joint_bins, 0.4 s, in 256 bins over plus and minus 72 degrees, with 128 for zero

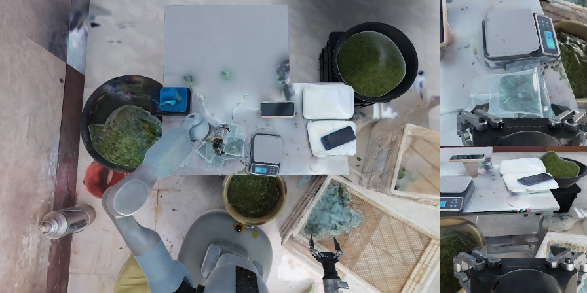R joints -111 77 73 136 18 -33 -38, 297 -336 133, 78 20 -59, 26 -97 1, 104. L joints 124 48 -66 -76 -64 8 51, 552 229 134, 6 -41 -91, -99 -14 0, 102. Camera 420 199 1253, 9 5 -99, 35 -94 -1

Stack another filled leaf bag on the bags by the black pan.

128 128 128 128 128 128 128 255 137 136 126 143 125 121 138 252
